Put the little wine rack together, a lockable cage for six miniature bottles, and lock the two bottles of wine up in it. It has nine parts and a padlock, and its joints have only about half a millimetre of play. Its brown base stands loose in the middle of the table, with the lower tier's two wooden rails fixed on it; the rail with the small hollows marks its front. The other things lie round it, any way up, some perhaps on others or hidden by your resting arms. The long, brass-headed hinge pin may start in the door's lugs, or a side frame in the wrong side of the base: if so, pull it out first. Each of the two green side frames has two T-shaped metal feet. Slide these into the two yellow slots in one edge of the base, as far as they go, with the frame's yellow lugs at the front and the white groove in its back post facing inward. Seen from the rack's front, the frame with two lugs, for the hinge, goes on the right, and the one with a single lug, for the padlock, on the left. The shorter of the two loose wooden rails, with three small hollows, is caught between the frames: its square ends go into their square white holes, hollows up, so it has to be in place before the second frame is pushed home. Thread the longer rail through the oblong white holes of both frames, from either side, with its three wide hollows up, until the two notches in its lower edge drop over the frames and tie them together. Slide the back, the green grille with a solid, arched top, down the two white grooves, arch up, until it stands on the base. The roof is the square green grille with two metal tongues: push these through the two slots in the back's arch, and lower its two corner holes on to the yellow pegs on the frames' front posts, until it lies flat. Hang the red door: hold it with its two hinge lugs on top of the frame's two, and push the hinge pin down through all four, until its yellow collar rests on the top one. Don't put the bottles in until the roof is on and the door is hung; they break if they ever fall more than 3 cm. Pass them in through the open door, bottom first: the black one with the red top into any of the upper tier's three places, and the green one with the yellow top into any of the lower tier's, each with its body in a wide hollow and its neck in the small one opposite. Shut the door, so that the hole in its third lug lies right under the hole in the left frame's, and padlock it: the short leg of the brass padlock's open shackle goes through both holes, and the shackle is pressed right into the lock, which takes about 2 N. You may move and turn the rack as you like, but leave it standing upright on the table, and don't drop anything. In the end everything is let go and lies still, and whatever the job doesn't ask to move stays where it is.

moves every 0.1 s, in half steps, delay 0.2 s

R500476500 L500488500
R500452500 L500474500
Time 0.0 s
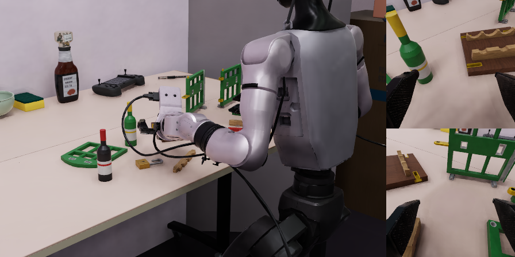C519 R528604610405521524522488597082e602589565 L479601553472529591596514525082e524588477

R472464502497506500495 L500466500
R442490503490512501495 L497462500
R443508502490512498500 L496472499
R459516501493510496479 L496484499
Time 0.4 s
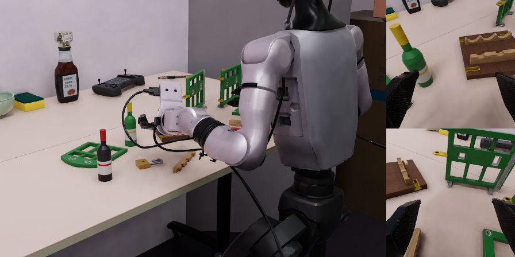C519 R523599610406520526525490596078e600589566 L480597553473530592596514524082e523587477

R466518502493508496479 L496492499
R458514502494508497470 L496496499
R458514502494508497479 L496496499
R459514501496508499483 L496496499
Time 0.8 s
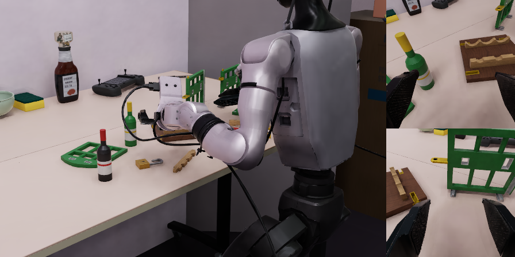C519 R516601611408523531530494595048e593591567 L480596553473530592596514524082e522587477

R465512501496508499492 L497496500
R467508501497506497500
R473506501
R477506500499502499500
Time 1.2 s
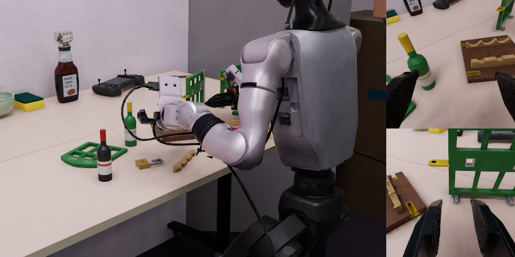C519 R509603611410525535535496594031e587591567 L479595553472529591596514525082e522587477

R479504498497502500500
R479500498
R479498498500502500500
R479498498
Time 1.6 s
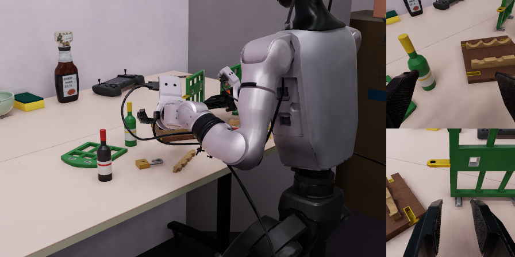C519 R506605611411526536537498593031e584591568 L479595552472529591596514525082e522587477

R483496497
R489498497
R492496497
R492492497
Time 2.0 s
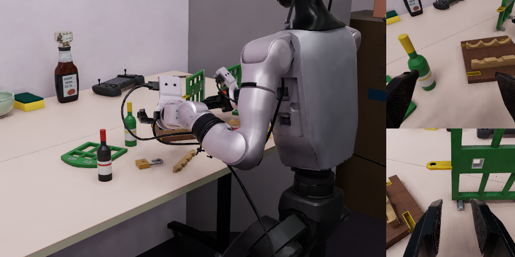C519 R505605612411527537538498592031e582591568 L479595553472529591596514525082e522587477

R492490497
R492490497
R494492497
R496494499
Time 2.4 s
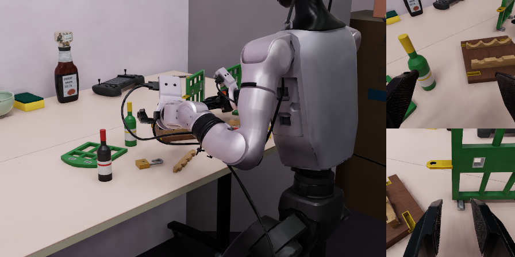C519 R504605611411527537538498592031e582591568 L479595553472529591596514525082e522587477

R499496499
hold
hold
hold
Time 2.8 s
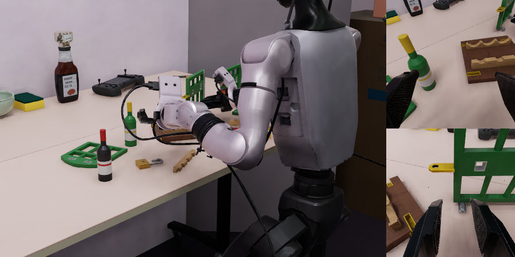C519 R504604611411526537538498593031e581591568 L479595553472529591596514525082e522587477

hold
R487506504499502501500
R477508508
R477512511
R483512511
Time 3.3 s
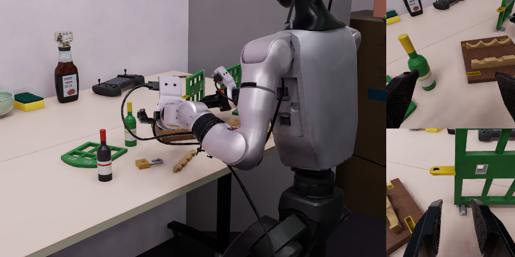C519 R502604612411525537538498592031e580591568 L479595553472529591596514525082e522587477

R483512508
R484508507
R490508504
R490506504
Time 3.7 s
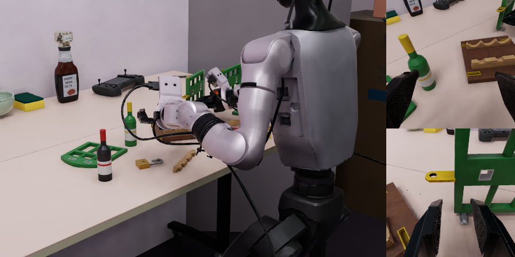C519 R498606613411525537538498592031e576590569 L479595553472529591596514525082e522587477

R486506505
R484506507
R491506506
R497504503
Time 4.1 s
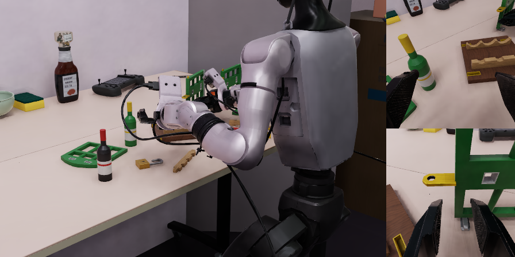C519 R496606614411526538538498592031e574589570 L479595553472529591596514525082e522587477

R500502500500500500469
R499500501500500500469
R500500500500500500485
R500500500499500499492
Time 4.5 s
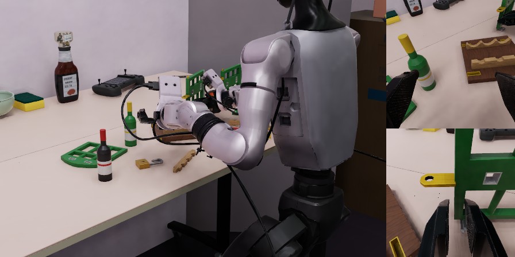C519 R496607615411526538539498592009e573589570 L479595553472529591596514525082e522587477

R500500500499500499492
R500500500500500500491
hold
hold
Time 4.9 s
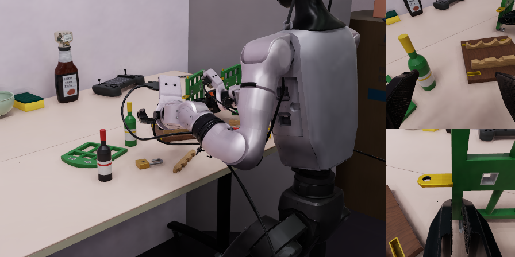C519 R496607615411526538539498592010e573589571 L479595553472529591596514525082e522587477

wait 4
R500480497 L522488515513508504500
R501460496 L543476528524516510500
R503452486506496503491 L559470538531520515494
R507458479510492507491 L560472539531522518494
R511458456517486512491 L560474536529522516477
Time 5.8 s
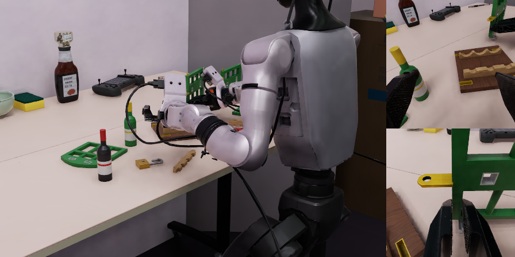C519 R496602614411526537538497592010e575589570 L485591556477516596597515520080e525588478

R514450439522480515491 L559476535528522515479
R505456453518484513491 L541486522517514509489
R505458451521484513491 L541488522515514510479
R511466439524480516491 L548484526520516512480
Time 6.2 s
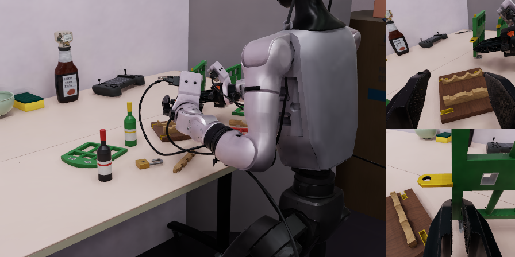C519 R499597605406517531530491595010e581591567 L493586562487498599597520513057e528590480

R512472449521484513491 L539488523517514509490
R509474449522484515491 L542486523518514510493
R511482448521484513491 L546486525518516510494
R512488446521482513491 L548484526518516510500
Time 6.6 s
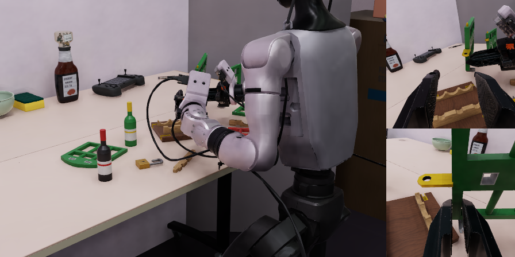C519 R500593597403508523521482596010e586592565 L498583566494486599597524510034e529591483

R506488466513488510491 L532494516511512506500
R505492473511492509491 L529496513508510506500
R507502476510494507491 L529496513508510506500
R509506475510492507491 L531494515508510506500
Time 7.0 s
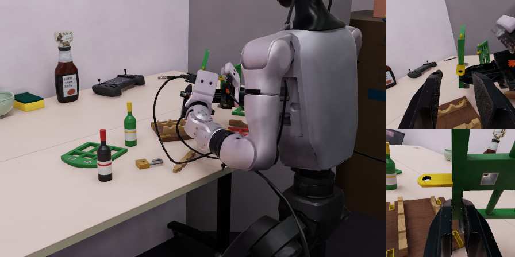C519 R502592590401500515515474596010e589593563 L503581569500477597596527506031e530592486

R507506479508494506491 L527496513507508504500
R506506480507494504491 L524496510507508504500
R505506482506496503491 L522498512507508504500
R506504483506496503491 L522498512506508503500
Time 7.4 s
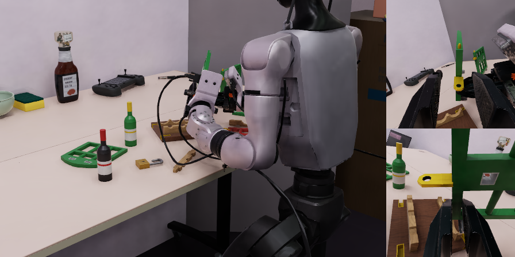C519 R503593586401496511512470595010e591593562 L506579571504472596595530505031e530593488

R507504485506496503491 L524498510506508503500
R506504489506496503491 L521498507503506503500
R503504494 L517500506
R503502497 L513502504
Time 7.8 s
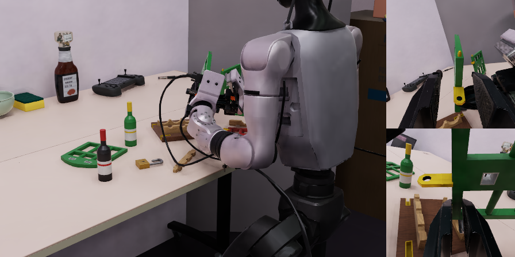C519 R504594583400494508509467594010e591593561 L508578572507469595595532503031e530593490

L511502503
L511502503
L511502503
L508502503
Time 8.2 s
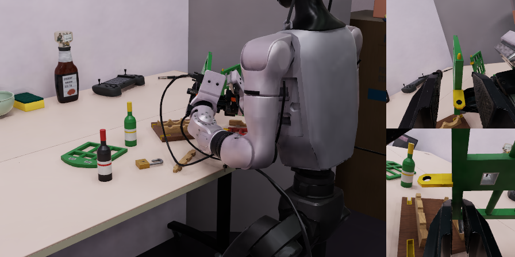C519 R504594583400494507509466594010e592593561 L509578572508469595595532503031e530593490

L504502501
hold
hold
hold
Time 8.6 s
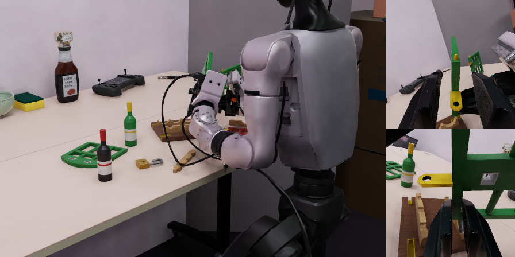C519 R504594583400494508509466594010e592593561 L510579573509469595595532502031e530593491

hold
L501494513
L501490524501500499500
L500492525
L498496521
L500498517
L500496517
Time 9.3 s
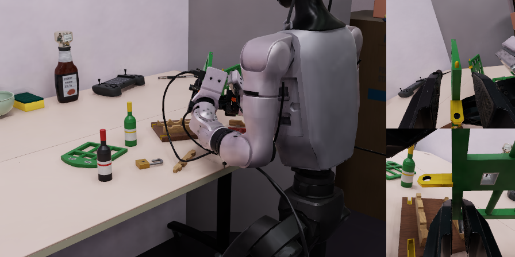C519 R504594583400494508509466594010e592593561 L510577576509468594595532502031e529593493

L500498517
L500498517
L498498516
L498498510
